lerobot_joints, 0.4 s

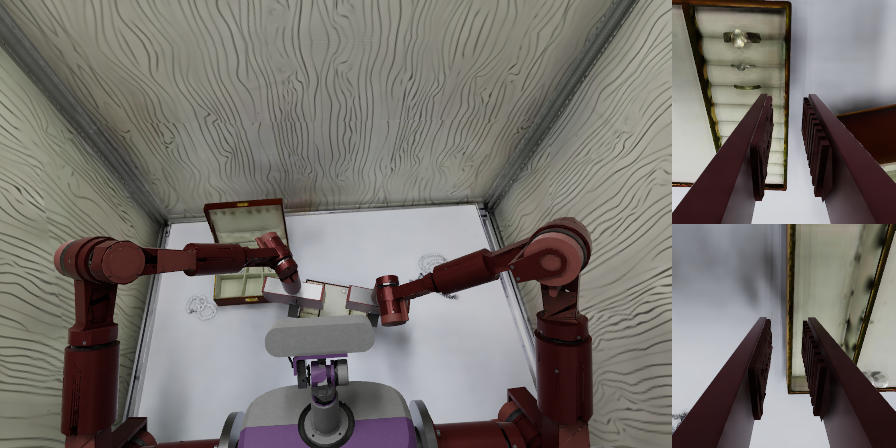R joints 71 94 -40 -113 -63 -41 106, 341 -134 67, 4 4 -100, 24 97 5, 16. L joints 120 -94 -123 -90 47 -40 -47, 376 80 66, 0 0 -100, 22 98 0, 15. Camera 52 -20 1142, 48 -2 -87, -6 -100 -1
{"right_j1.pos": 71.2, "right_j2.pos": 93.8, "right_j3.pos": -40.0, "right_j4.pos": -112.7, "right_j5.pos": -63.4, "right_j6.pos": -40.7, "right_j7.pos": 105.6, "right_grip.pos": 18, "left_j1.pos": 119.7, "left_j2.pos": -94.0, "left_j3.pos": -123.5, "left_j4.pos": -90.2, "left_j5.pos": 47.4, "left_j6.pos": -39.7, "left_j7.pos": -46.7, "left_grip.pos": 17}

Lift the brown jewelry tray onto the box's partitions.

{"right_j1.pos": 70.2, "right_j2.pos": 94.3, "right_j3.pos": -40.8, "right_j4.pos": -111.8, "right_j5.pos": -64.1, "right_j6.pos": -40.0, "right_j7.pos": 105.5, "right_grip.pos": 17, "left_j1.pos": 120.7, "left_j2.pos": -94.3, "left_j3.pos": -123.0, "left_j4.pos": -89.9, "left_j5.pos": 47.5, "left_j6.pos": -38.9, "left_j7.pos": -46.5, "left_grip.pos": 18}
